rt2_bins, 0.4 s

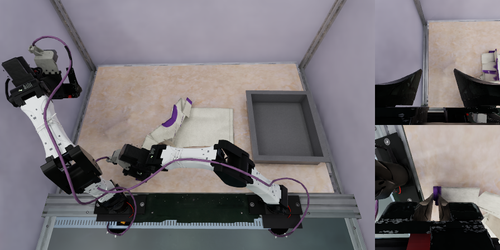R 100 233 42, 3 55 -83, 97 -21 -11, 11. L 357 476 298, 81 0 -59, 1 -100 1, 89. Camera -173 7 947, 50 3 -87, 1 -100 -3

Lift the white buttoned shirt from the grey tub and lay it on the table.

0 100 85 138 116 133 172 255 130 109 121 134 135 115 22
